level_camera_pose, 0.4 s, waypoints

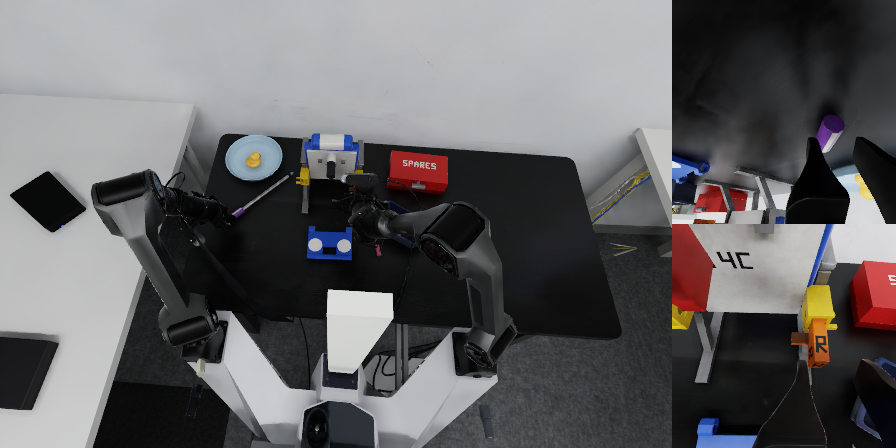R 77 861 534, 2 66 75, 100 -1 -3, 39. L -301 944 523, 37 86 35, -69 1 72, 33. Camera 988, 2 89 46, 100 -2 0
R519715384502566575600499497039 L425736381537586535431501572033

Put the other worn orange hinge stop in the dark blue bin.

R519715384503565576600500496040 L425736381537586535431500572034
